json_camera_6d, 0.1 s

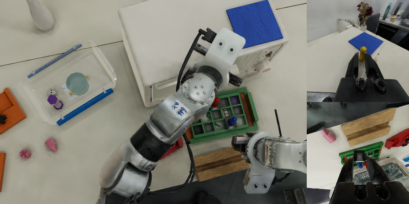R 192 87 749, -19 0 98, -98 -4 -19, 25. L 152 -114 664, 49 -65 58, 85 51 -14, 10. Camera 819, 0 -26 -97
{"right": {"position": [0.192, 0.087, 0.749], "rotation": [-0.039, 0.999, -0.006, -0.980, -0.039, -0.193], "gripper": 0.025}, "left": {"position": [0.152, -0.114, 0.664], "rotation": [0.206, -0.563, -0.800, 0.847, 0.513, -0.143], "gripper": 0.010}}

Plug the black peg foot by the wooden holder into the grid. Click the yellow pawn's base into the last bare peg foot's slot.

{"right": {"position": [0.190, 0.079, 0.741], "rotation": [-0.208, 0.975, -0.081, -0.937, -0.222, -0.270], "gripper": 0.000}, "left": {"position": [0.153, -0.114, 0.664], "rotation": [0.205, -0.565, -0.800, 0.847, 0.512, -0.145], "gripper": 0.000}}
